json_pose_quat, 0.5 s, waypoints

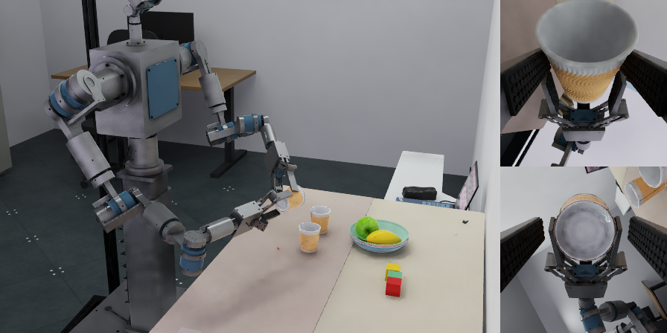R 569 -193 203, 38 93 -4, -48 15 -87, 75. L 577 -157 207, 48 -78 -40, 47 -15 87, 63. Camera 1023 -1745 906, -32 88 -34, 94 34 0
{"right": {"position": [0.569, -0.193, 0.203], "rotation": [0.690, -0.649, 0.317, 0.048], "gripper": 0.075}, "left": {"position": [0.577, -0.157, 0.207], "rotation": [0.546, 0.756, 0.356, 0.060], "gripper": 0.063}}

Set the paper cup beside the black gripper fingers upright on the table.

{"right": {"position": [0.556, -0.222, 0.203], "rotation": [0.677, -0.675, 0.292, 0.033], "gripper": 0.078}, "left": {"position": [0.598, -0.184, 0.188], "rotation": [0.513, 0.818, 0.220, 0.140], "gripper": 0.062}}
